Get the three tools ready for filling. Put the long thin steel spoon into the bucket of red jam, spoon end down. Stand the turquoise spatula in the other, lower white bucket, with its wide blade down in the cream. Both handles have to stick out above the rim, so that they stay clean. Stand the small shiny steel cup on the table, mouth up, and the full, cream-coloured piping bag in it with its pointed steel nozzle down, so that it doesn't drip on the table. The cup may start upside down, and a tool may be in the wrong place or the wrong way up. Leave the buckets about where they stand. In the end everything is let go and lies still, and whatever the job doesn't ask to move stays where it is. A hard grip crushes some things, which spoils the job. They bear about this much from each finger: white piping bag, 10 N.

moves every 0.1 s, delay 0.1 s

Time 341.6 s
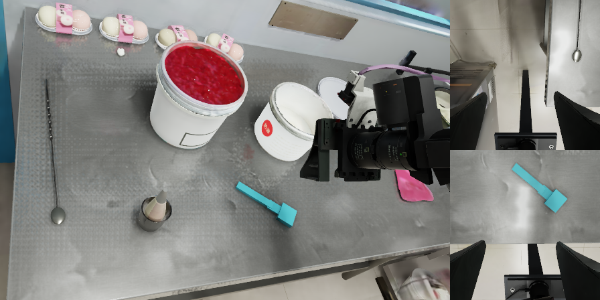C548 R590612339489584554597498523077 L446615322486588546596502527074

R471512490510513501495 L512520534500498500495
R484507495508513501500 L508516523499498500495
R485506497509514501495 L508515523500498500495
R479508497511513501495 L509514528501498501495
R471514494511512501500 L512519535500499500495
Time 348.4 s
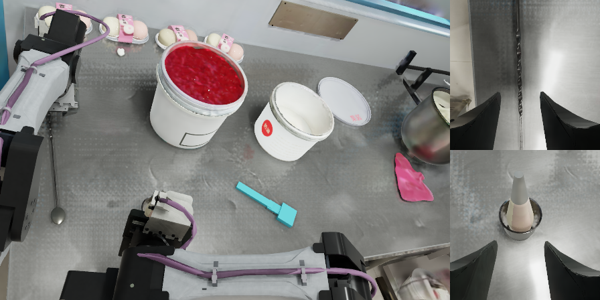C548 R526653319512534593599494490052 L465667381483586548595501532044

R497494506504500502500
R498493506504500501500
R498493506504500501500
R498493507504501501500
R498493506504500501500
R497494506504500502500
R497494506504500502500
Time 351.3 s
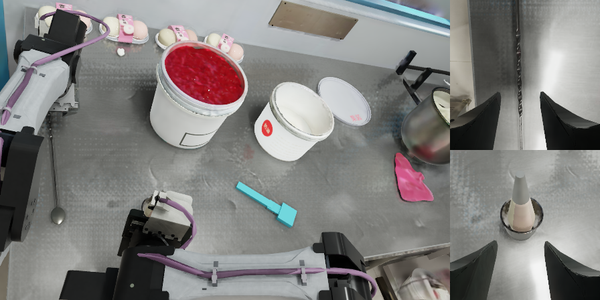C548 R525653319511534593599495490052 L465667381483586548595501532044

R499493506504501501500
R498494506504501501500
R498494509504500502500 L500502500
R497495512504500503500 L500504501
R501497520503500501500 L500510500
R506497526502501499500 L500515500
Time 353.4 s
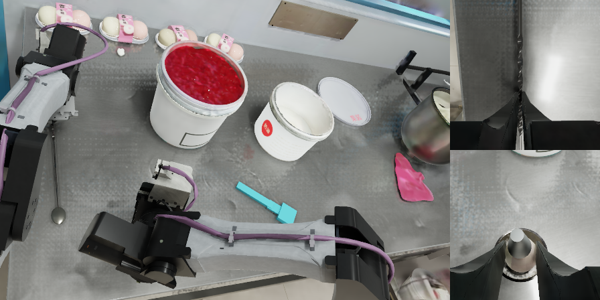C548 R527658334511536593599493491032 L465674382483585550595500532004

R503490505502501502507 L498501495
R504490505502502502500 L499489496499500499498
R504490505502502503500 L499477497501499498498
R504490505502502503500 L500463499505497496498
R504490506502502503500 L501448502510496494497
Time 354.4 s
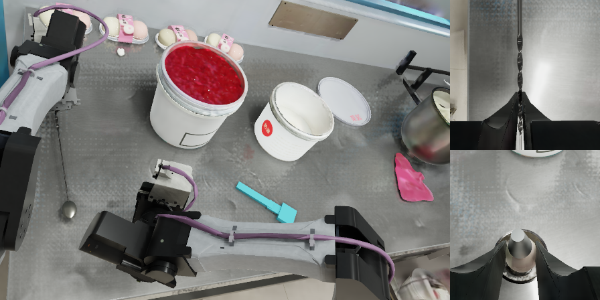C548 R527658335511536593599493491031 L466662382484581557592492537004

R504482504501502502500 L502438502518493491498
R502480504502502503500 L501445501515494492498
R499467504502502505500 L501438501517493491498
R497454504502502506500 L502433502519492489498
R495439504503502509500 L503427500521490488498
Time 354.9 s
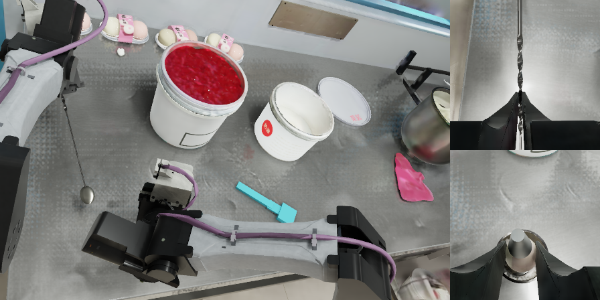C548 R529657334513537592599487491031 L468647384485571569588477542004

R493429504504502511500 L503422500523489488498
R494428504502502513500 L502422499523488488498
R495433503500503513500 L503425498522487489498
R501444503494503514500 L505429498520487489498
R504454505490504516500 L506432498519488490498
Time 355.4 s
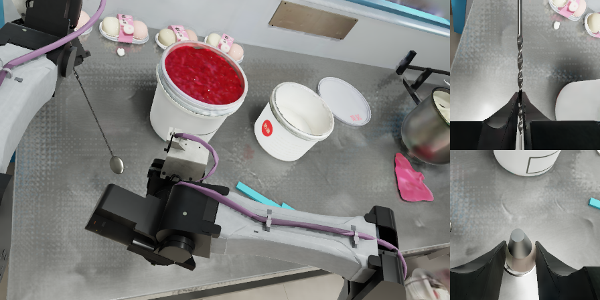C548 R528638333513540591599488491031 L469625386482553583577455545004

R505465505491504514500 L503444497516490492498
R509472504488504514500 L502439499517489492498
R513478503485504515500 L503434500519488492498
R512480503487504513500 L503437500518490493498
R515481502486504514500 L505428504521489493498
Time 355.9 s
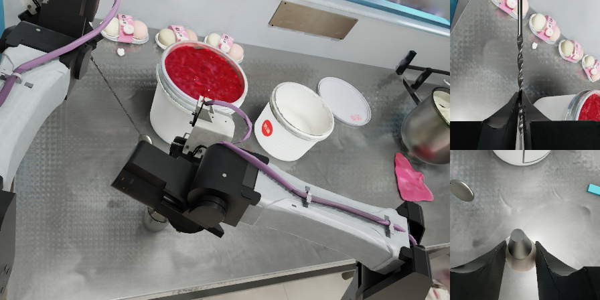C548 R532632335513557581599496488031 L472615387475543587566442547004

R516486501484503514500 L506423506523488493498
R515488501487502511500 L504430504520490494498
R519494500485502510500 L507440508519489493498
R521501497481501509500 L509448515519487493498
R525506498478502511500 L516455523521485492498
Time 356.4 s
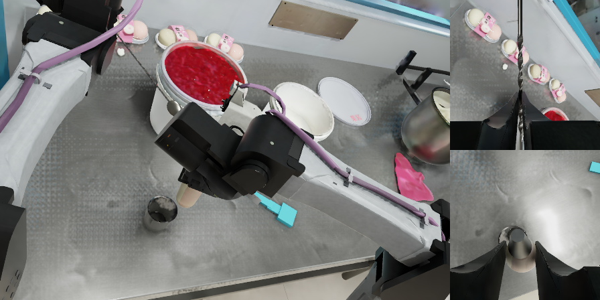C548 R538630336508574567598505482031 L476597391467526591557429541004

R525505498477502512500 L519468525520484492498
R521505496477501513500 L517485522517484492498
R518506496477501514500 L514493519517484493498
R516509495476500514500 L511501513514485494498
R515509494476500514500 L511507508512487495498
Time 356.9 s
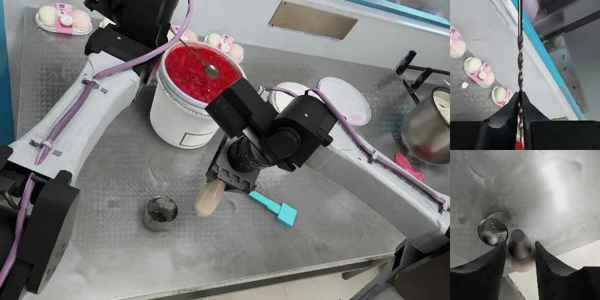C548 R550636338503591540596508473031 L487593402454508588544416531004

R514509494476500515500 L510512503509491496498
R513509494477500515500 L509517500506493497498
R511511493477500515500 L509528499502496499498
R509513493476500515500 L510536500
R503509493483499511500 L507528501
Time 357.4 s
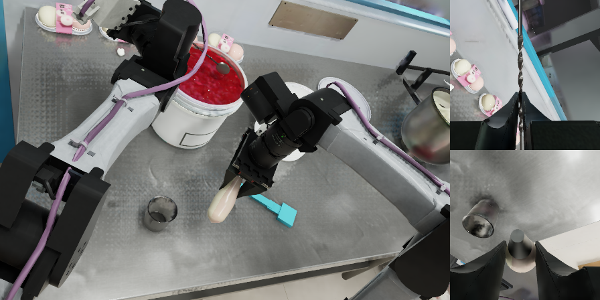C548 R558642339491599511593513465031 L493601404446500584538411524004

R501513493483499509500 L507524501
R500514492483499509500 L507517500
R502516494483500508500 L508517499
R502511495488500506500 L506514500
R500507494490500506500 L505513500
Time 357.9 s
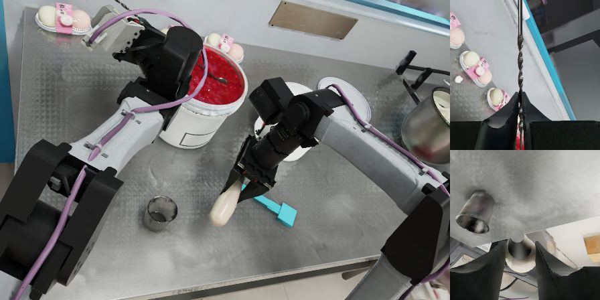C548 R560648339481598492591514461031 L497611404445501584538411525004

R499506495491500505500 L503510501
R500508496491501504500 L504509500
R500509496492501503500 L505511501
R501507496493501504500 L505510501
R500505497494501503500 L503507501
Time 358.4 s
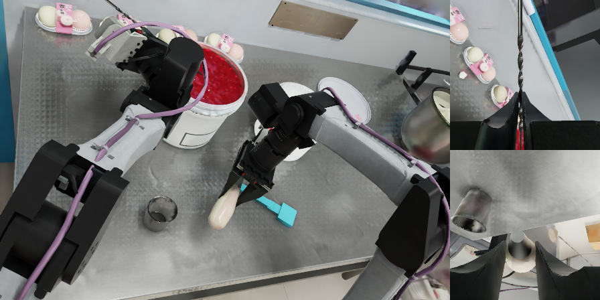C548 R561651338477596484590515460031 L499615404445501584538411526004

R500505498495501503500 L502506500
R499506498495500502500 L502506500
R500505498496500502500 L503506500
R500504499496501502500 L502505500
R500502499497501502500 L501503501
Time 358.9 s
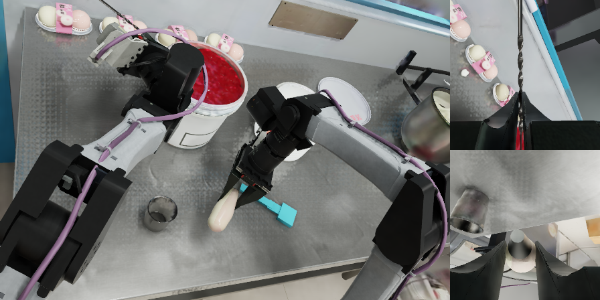C548 R561653338476595480590514460031 L499617404445501584538411526004

R500502499497501502500
R500502499
R500502499
R500502499
R500501499
hold
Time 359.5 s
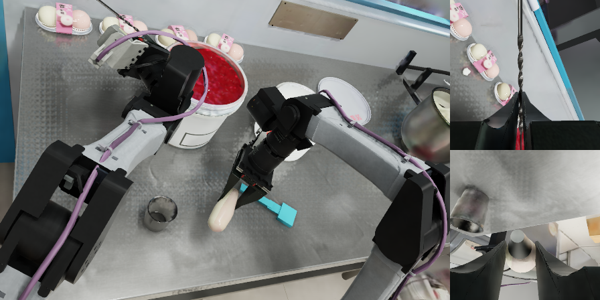C548 R561653338475595479590515459031 L500618404445501584538411526004

hold
L500498500
L500498500
hold
hold
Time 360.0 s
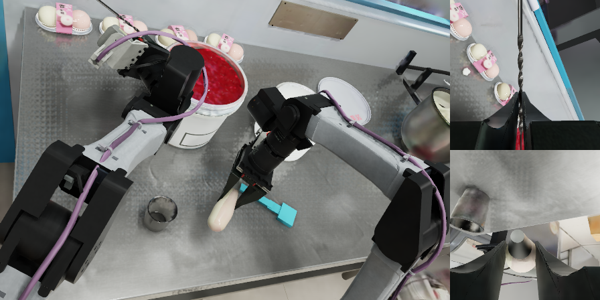C548 R561653338474594478590515459031 L500618404445501584538411526004

hold
hold
R500504499 L501500500500500500507
R500508500 L501502500
R500516500 L503506500
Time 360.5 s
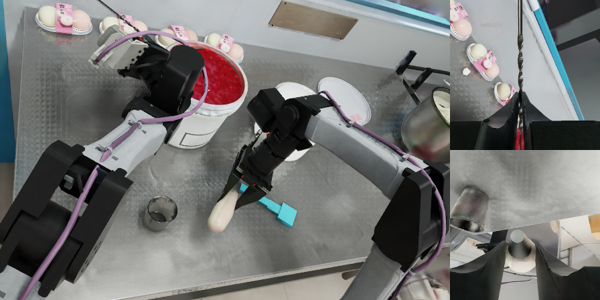C548 R561654337474594477590515458031 L500618404445501584538411526004

R500523501 L504510500
R500529500 L505512500
R501531500 L505513499
R500529500 L504511499498500500537
R500526500 L503508498498499500537
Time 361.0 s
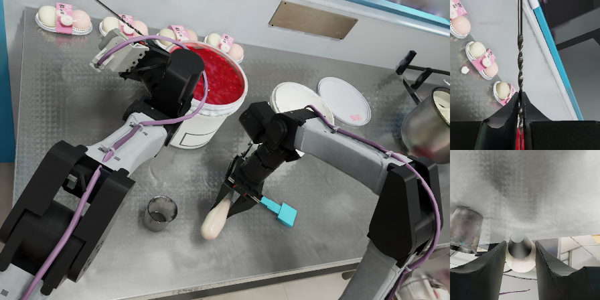C548 R561665338474594477590515458031 L501620404446500584538411525011

R500520500 L502507498498499500522
R500516500 L502507499
R500511500 L504506496
R500507501 L505505493
R499504501 L509503486
